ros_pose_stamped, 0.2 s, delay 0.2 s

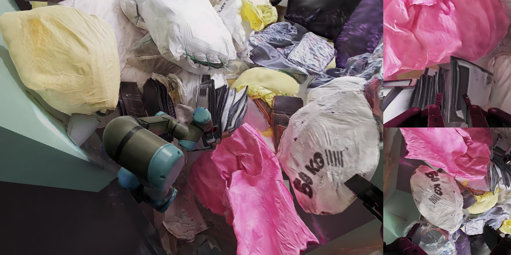R 374 -203 837, 48 0 -88, 1 100 1, 88. L 440 235 110, 16 -7 -98, -90 39 -18, 30. Camera 123 22 1247, 22 25 -94, 75 -66 0
right_pose: {position: {x: 0.3737, y: -0.2033, z: 0.8368}, orientation: {x: 0.005, y: 0.969, z: 0.002, w: 0.248}}
right_gripper: {position: 0.0876}
left_pose: {position: {x: 0.4401, y: 0.2346, z: 0.1104}, orientation: {x: -0.546, y: 0.833, z: -0.074, w: 0.048}}
left_gripper: {position: 0.0297}

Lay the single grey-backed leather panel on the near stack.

left_pose: {position: {x: 0.4384, y: 0.2267, z: 0.0728}, orientation: {x: -0.544, y: 0.836, z: -0.062, w: 0.042}}
left_gripper: {position: 0.0295}
